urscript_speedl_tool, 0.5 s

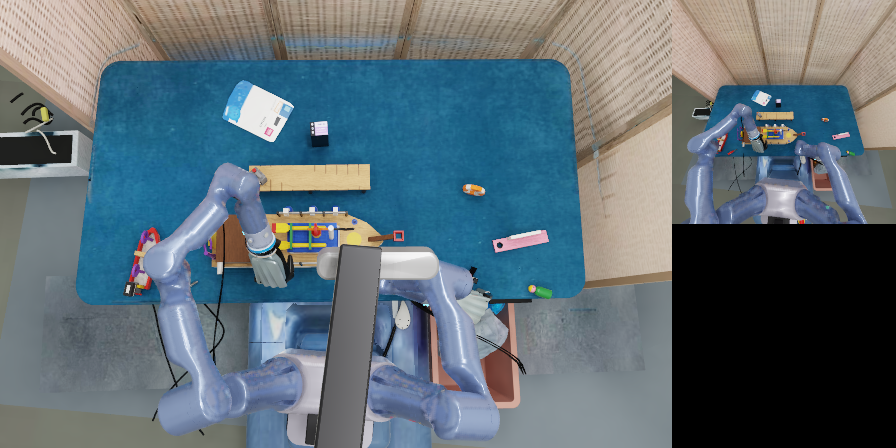R 354 1392 67, 20 77 61, 95 1 -31, 41, tips -34 79 132, -33 141 133, -28 83 92, -42 84 79, -72 98 93. L -153 1264 143, 1 85 52, -1 52 -85, 26, tips 17 82 123, 14 131 126, 15 85 84, 29 85 71, 58 99 87. Camera 1422, 0 99 17, 100 0 0

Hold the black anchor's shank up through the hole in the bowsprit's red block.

speedl(in_tool([0.000, 0.000, 0.016, 0.00, 0.00, 0.00]), a=5) # right
rq_move(136) # right
set_thumb([0.000, 0.000, 0.000]) # right
set_index([0.000, 0.000, 0.000]) # right
set_middle([0.000, 0.000, 0.000]) # right
set_ring([0.000, 0.000, 0.000]) # right
set_little([0.000, 0.000, 0.000]) # right
speedl(in_tool([0.000, 0.000, 0.000, 0.00, 0.00, 0.00]), a=5) # left
rq_move(170) # left
set_thumb([0.000, 0.000, 0.000]) # left
set_index([0.000, 0.000, 0.000]) # left
set_middle([0.000, 0.000, 0.000]) # left
set_ring([0.000, 0.000, 0.000]) # left
set_little([0.000, 0.000, 0.000]) # left
